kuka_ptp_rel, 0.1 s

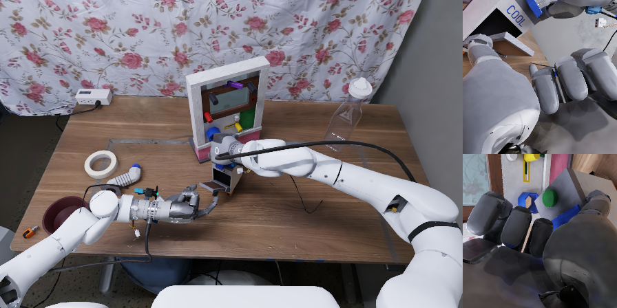R joints 6 -44 -74 -115 -68 18 42, 562 9 179, 58 -30 -76, -47 -88 -1, 70, tips -49 -129 235, -47 -216 236, -13 -144 135, 8 -147 132, 29 -154 129. L joints 46 66 42 -101 138 27 56, 446 93 149, 84 -55 -1, -54 -83 11, 69, tips -68 126 226, -70 210 226, -25 147 126, -5 153 128, 13 161 121. Camera -9 17 968, 59 -1 -81, 1 -100 2

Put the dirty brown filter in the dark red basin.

R: GRIP(26.9)
L: PTP_REL {A1 -0.93, A2 -0.35, A3 0.80, A4 0.41, A5 0.03, A6 -0.09, A7 -0.08}
L: GRIP(72.4)
